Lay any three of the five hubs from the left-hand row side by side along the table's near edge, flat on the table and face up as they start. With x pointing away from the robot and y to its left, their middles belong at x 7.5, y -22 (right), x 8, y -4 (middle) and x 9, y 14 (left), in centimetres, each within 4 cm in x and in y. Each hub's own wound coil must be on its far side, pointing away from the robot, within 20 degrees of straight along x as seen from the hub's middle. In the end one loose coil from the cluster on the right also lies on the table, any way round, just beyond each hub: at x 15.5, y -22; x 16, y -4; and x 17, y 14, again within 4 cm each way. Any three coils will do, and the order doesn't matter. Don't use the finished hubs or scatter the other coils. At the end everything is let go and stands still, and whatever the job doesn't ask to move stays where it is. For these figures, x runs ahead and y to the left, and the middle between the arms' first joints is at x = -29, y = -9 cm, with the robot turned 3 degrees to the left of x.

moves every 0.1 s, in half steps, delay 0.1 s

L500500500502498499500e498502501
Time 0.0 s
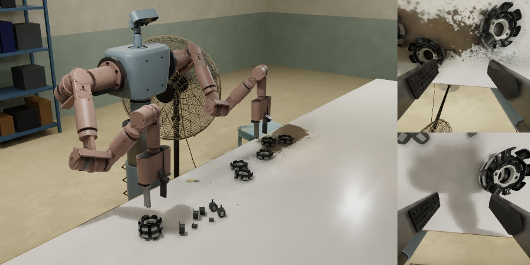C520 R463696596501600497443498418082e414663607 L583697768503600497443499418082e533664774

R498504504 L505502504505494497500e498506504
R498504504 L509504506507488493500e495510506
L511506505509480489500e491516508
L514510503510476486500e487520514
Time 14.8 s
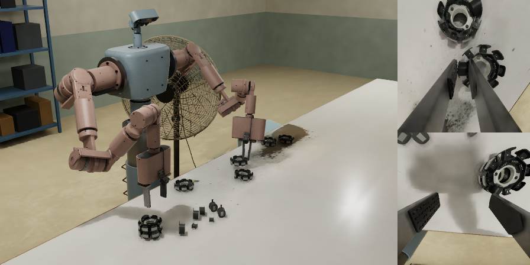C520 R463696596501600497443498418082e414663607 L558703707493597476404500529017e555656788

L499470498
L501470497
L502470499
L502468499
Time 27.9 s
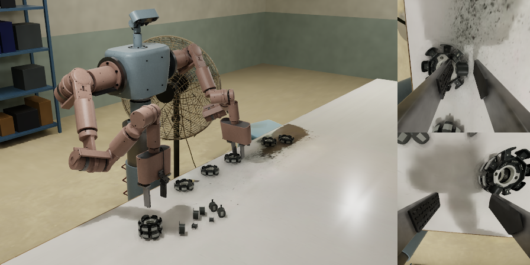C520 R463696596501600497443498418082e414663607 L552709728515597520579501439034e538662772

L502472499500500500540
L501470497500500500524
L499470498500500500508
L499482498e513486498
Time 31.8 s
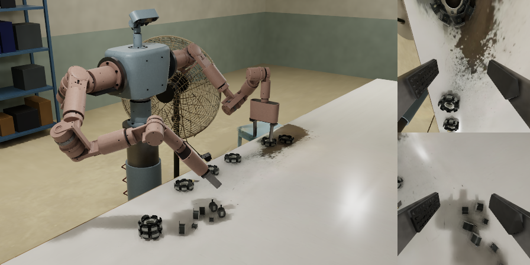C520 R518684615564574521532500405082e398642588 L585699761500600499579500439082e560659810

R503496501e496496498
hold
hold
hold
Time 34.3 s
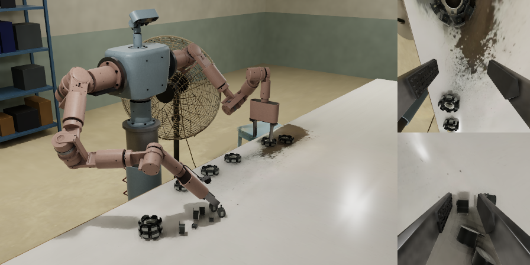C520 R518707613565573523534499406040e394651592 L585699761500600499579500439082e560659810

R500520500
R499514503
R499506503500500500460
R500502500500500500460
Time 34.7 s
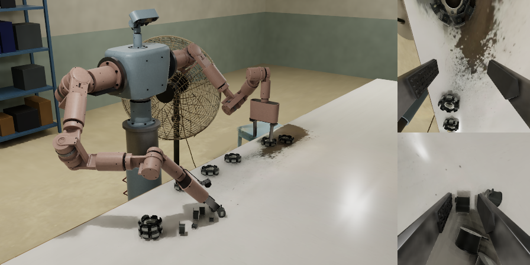C520 R518710613565573523534499406030e394653593 L585699761500600499579500439082e560659810

R499502498500500500482
R500502500500500500481
R500500500500500500482
R500488500
R500476500
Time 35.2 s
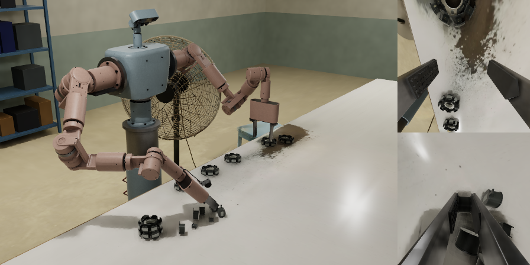C520 R518710613565573523534499406020e394653593 L585699761500600499579500439082e560659810

R500472500
R502470499
R500470500
R500470500
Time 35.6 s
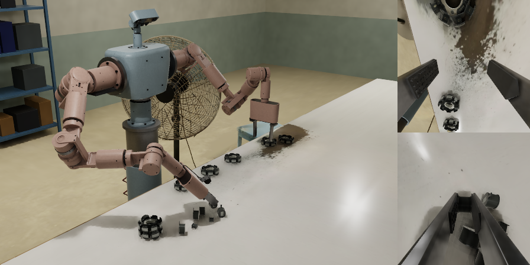C520 R518706614564573523534500406020e395651592 L585699761500600499579500439082e560659810

R500470500
R502470499
R502470499
R502470499
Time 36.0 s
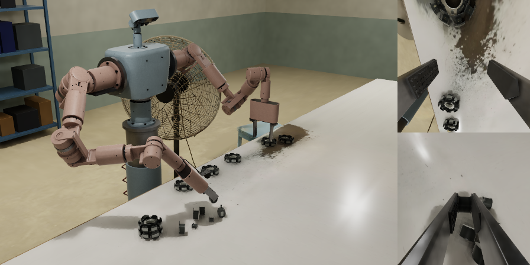C520 R518700614564573523534499406020e395648591 L585699761500600499579500439082e560659810

R500470500
R500470500
R502482499
R500494500
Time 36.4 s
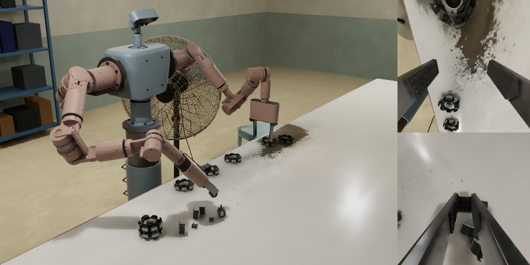C520 R518695614564573523534499406020e396646589 L585699761500600499579500439082e560659810

hold
hold
R509502506e509502503
R530506518502496499490e531510513
R556512542503494498490e555522527
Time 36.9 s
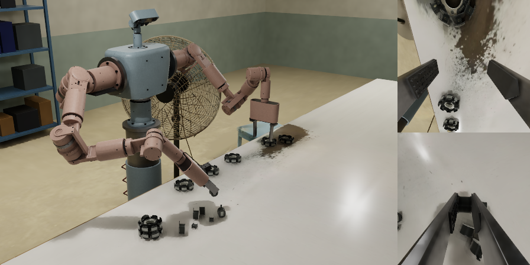C520 R519694615564573523535499406020e398646590 L585699761500600499579500439082e560659810

R581518568503492498490e581530543
R599522594502488496490e600532560
R610522623504484495490e612530578
R609524653505482497490e619526595
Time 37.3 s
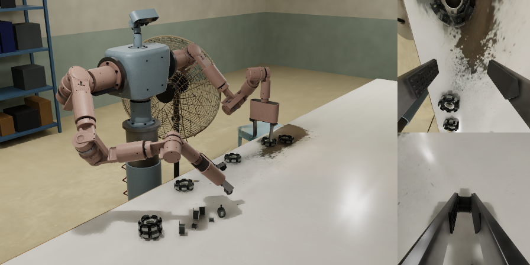C520 R536699629564571528541500409020e414651600 L585699761500600499579500439082e560659810

R603524679504480499490e621516611
R590520700503476501490e618506625
R575514713501474502490e608494632
R553510714499472503490e591486631
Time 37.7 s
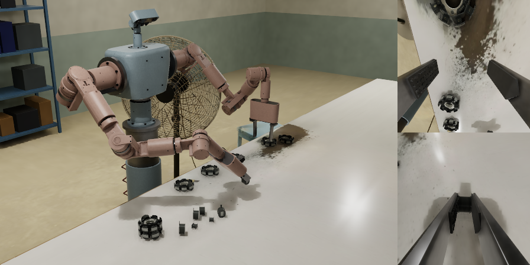C520 R555705664559571539554501416020e437654622 L585699761500600499579500439082e560659810

R533502713498472501490e577478629
R514498695498474501490e558476615
R503496661498478501490e540476596
R495494623498484501490e527480574
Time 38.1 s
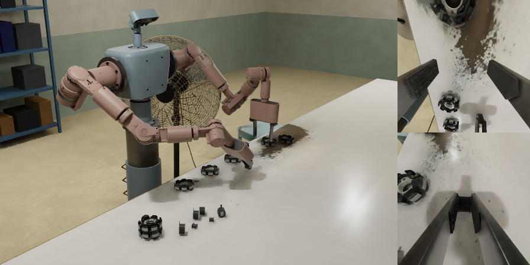C520 R561706704550572548569500428020e452651646 L585699761500600499579500439082e560659810

R495492577500490500490e514488544
R497496531e505494518
R500500507
hold
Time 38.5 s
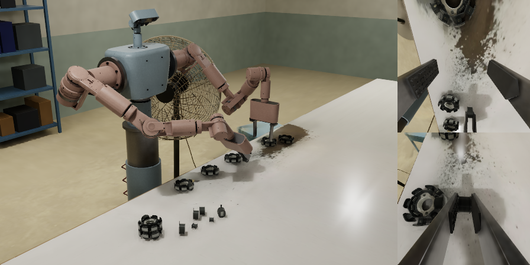C520 R561705718546573551573501432020e455648655 L585699761500600499579500439082e560659810

hold
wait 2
R500510500
R500520500499498498490
R501522502
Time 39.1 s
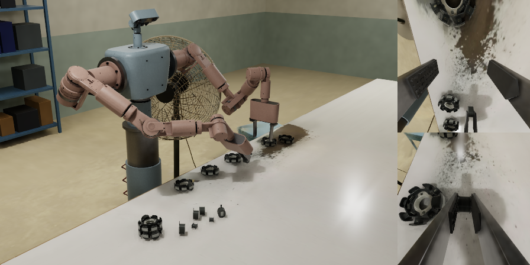C520 R561706717547573550574499432020e455648655 L585699761500600499579500439082e560659810

R499522503
R499516503
R498510501
R500502500500500500516
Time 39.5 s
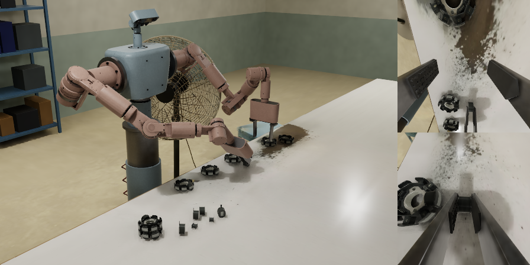C520 R561710717547573550574498433020e455649656 L585699761500600499579500439082e560659810

R500500500500500500516
R500490500500500500508
R500478500
R500472500e506484484
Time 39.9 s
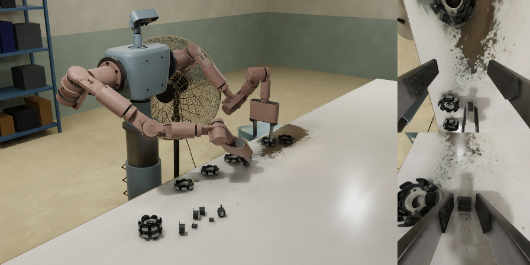C520 R561709717547573550574499432035e455649656 L585699761500600499579500439082e560659810

R500472500e507482483
R501472497
R502470499
R502470499
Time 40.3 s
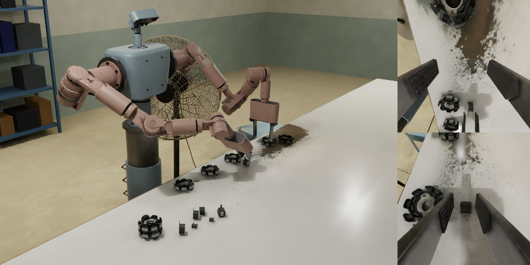C520 R561704718547573550574499432035e456646653 L585699761500600499579500439082e560659810

R502472499
R500472500
R500470500
R499472498
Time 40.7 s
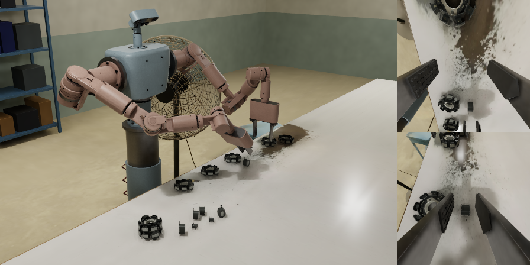C520 R561698718547573550574499432035e457644652 L585699761500600499579500439082e560659810

R500470500
R500484500
R502494499
Re503492493
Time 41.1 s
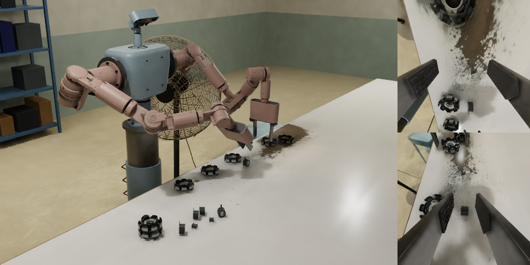C520 R561693718547573550574499433035e458642651 L585699761500600499579500439082e560659810

hold
hold
hold
hold
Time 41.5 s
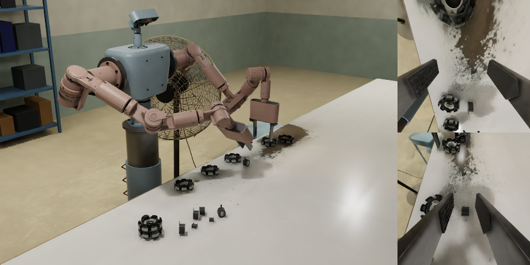C520 R561693718547573550574499433035e458641649 L585699761500600499579500439082e560659810

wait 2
R497508468498504504500e498500487
R488526381491516516500e489500452
R472542271485532527500e475498408
R447542186480548534500e459494375
R463522297485532520500e471496420
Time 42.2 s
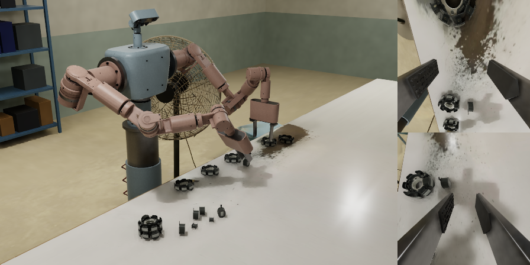C520 R556699686542582538561504421035e454641638 L585699761500600499579500439082e560659810

R440510274484536523500e463490416
R393498199484554533500e441482387
R423498288488538521500e457486420
R417484317488536518500e455484432
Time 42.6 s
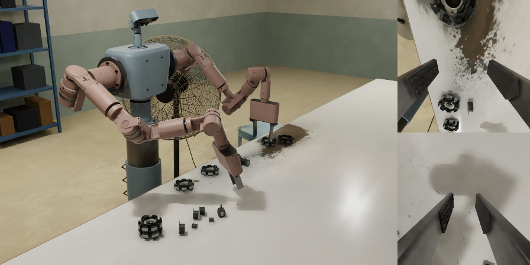C520 R541701634533593515533504406035e445639618 L585699761500600499579500439082e560659810

R396472304488542521500e450480428
R410478339490534517500e454484442
R462488434496514505500e479492473
R494498485
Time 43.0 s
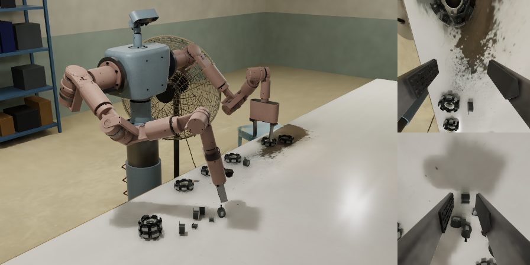C520 R525697603525597502510500401035e437636607 L585699761500600499579500439082e560659810

R499500498
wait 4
R499510503500498500500
R499520506
R498524504500496500500
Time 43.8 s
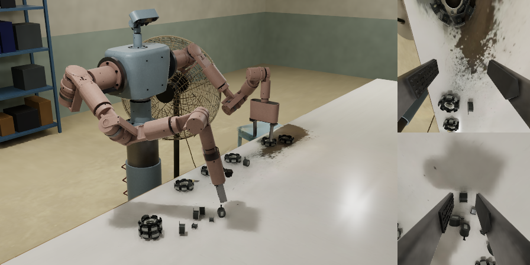C520 R524698603525597502510500401035e437636606 L585699761500600499579500439082e560659810

R498524504
R498524504500498500500
R498526504
R498524501
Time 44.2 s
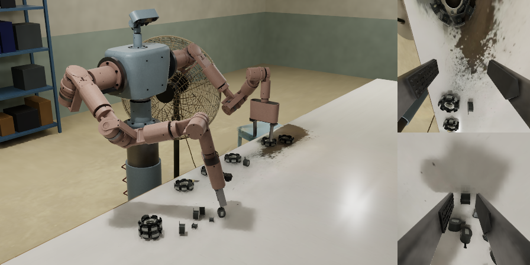C520 R524702604525597503512500401035e436639607 L585699761500600499579500439082e560659810

R500524500
R500524500
R500526500
R500526500
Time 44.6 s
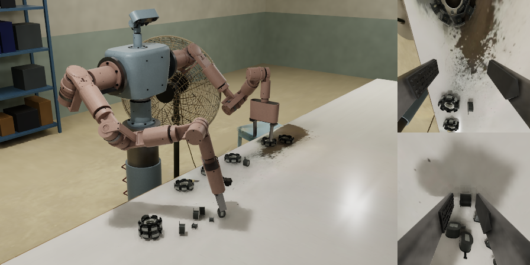C520 R524707603525597503513500401035e435641607 L585699761500600499579500439082e560659810

R498524501
R498514501
R500508500
R500508500
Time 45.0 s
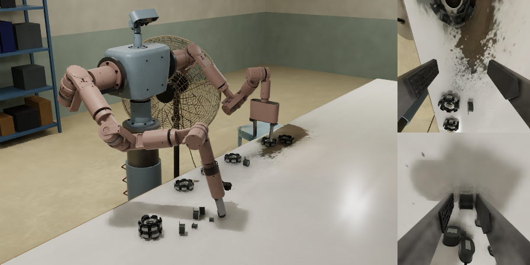C520 R524711603525597503512500401035e435643608 L585699761500600499579500439082e560659810

R500506500500498500465
R500502500500498500465
R500500500500500500481
R499500498498500501481
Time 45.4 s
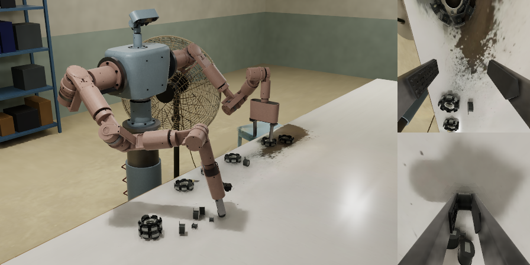C520 R524712603525597503513499401020e435643608 L585699761500600499579500439082e560659810

R500500500498500501481
R500488500
R500476500
R502472499
R502470499
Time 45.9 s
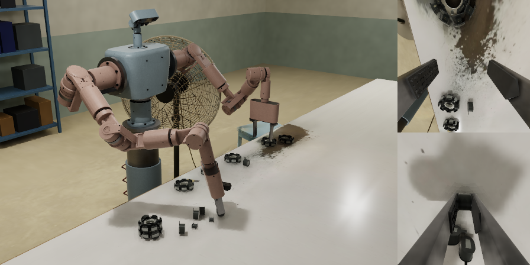C520 R523711604524597502513499401020e435642608 L585699761500600499579500439082e560659810

R500470500
R500470500
R501482497
R501494497
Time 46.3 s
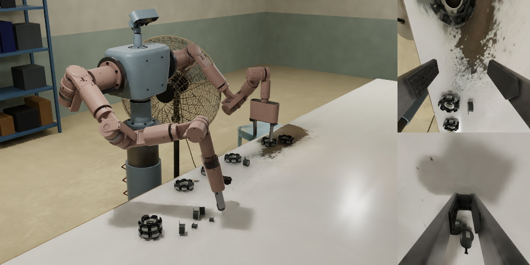C520 R524705604524597503514499401020e436640607 L585699761500600499579500439082e560659810

hold
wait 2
R511502536501492502490e514500513
R537512630503468501490e543502548
R558518742503442501490e573504591
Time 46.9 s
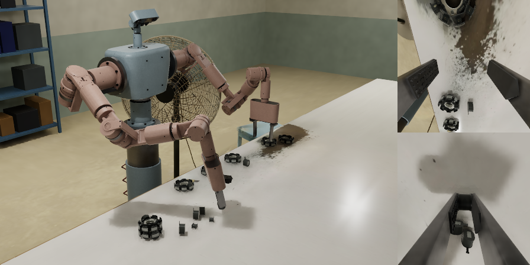C520 R525705609523597504518500402020e438639610 L585699761500600499579500439082e560659810

R552514807503428501490e587498622
R529502818502424499490e581490634
R506492778501434497490e564488624
R495492682498456497490e538488586
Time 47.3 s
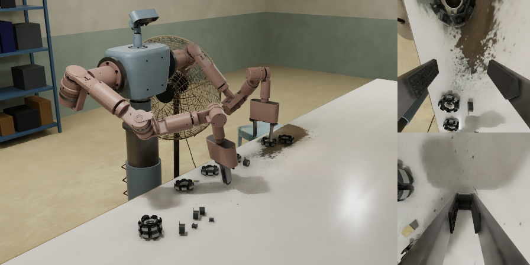C520 R533707668518597516563501423020e453639631 L585699761500600499579500439082e560659810

R496494576499482498490e516494537
R500498517
hold
hold
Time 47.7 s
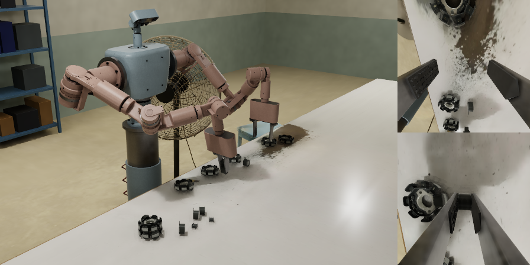C520 R533707685517597518573500432020e457638640 L585699761500600499579500439082e560659810

hold
R500512500
R500522500
R498526501
R497528499
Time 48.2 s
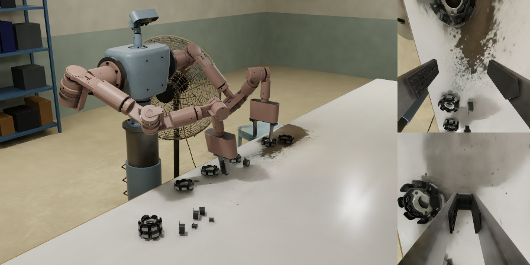C520 R533708684517597518573499432020e456639640 L585699761500600499579500439082e560659810

R500518500
R500512500
R500504500500500500516
R500498500500500500516
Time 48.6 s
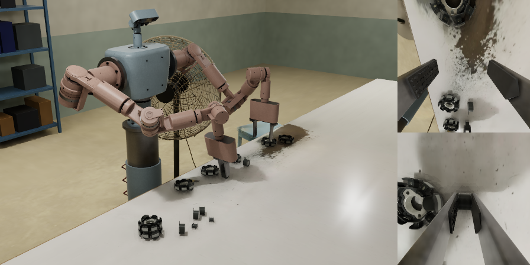C520 R533712684517597518573499432023e456640641 L585699761500600499579500439082e560659810

R500488500500500500508
R500478500
R500474500
R501470502
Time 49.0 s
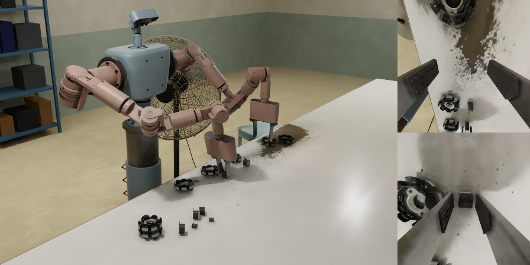C520 R533710684517597517573500432035e456639641 L585699761500600499579500439082e560659810

R500470500
R500470500
R502472499
R502472499e507474493
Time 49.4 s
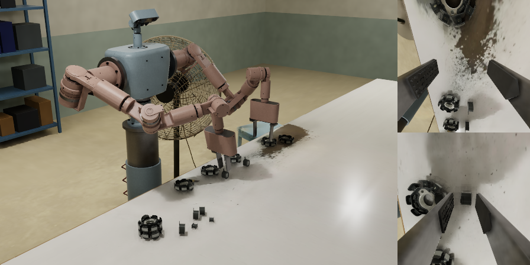C520 R533704684517597518573500432035e457637640 L585699761500600499579500439082e560659810

R500470500e506474491
R502470499
R500482500
R500494500
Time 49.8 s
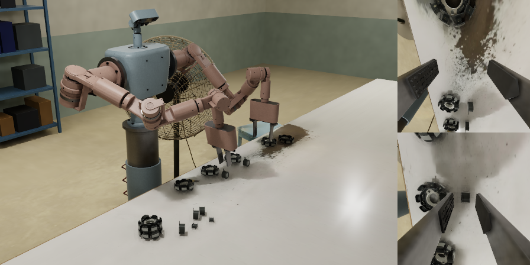C520 R533698684517597518573500432035e458633639 L585699761500600499579500439082e560659810

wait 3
R501502494e499500498
R498504477497496499500e496500491
R494506453496492501500e492500479
R491508428494490502500e487498468
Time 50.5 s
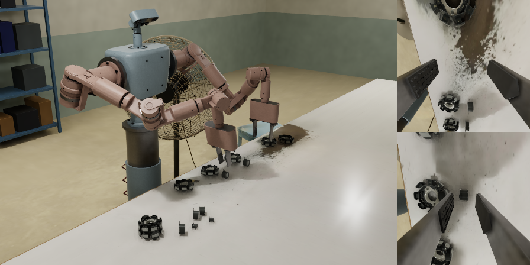C520 R532699681517597517575499434035e458632637 L585699761500600499579500439082e560659810

R489510408491488501500e483498458
R486510388491484501500e479498449
R478510374490482502500e472498442
R469508361490482502500e467496435
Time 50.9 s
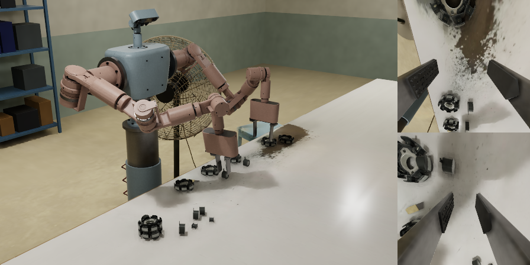C520 R530700662514598513583495444035e454632628 L585699761500600499579500439082e560659810

R462506354491482504500e460496433
R455504348489480505500e458492432
R448500348489478505500e453490433
R441496351491480504500e449492433
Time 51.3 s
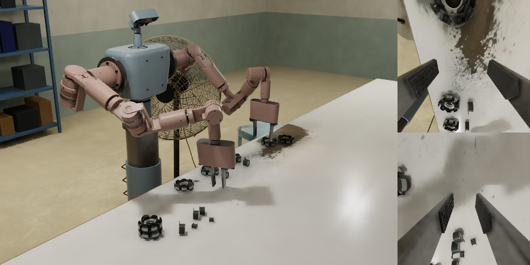C520 R522701632510599507591494460035e446631615 L585699761500600499579500439082e560659810

R433492354493480505500e444490434
R429490359495480506500e443488439
R427488370495480506500e445486446
R427486380493482505500e443486449
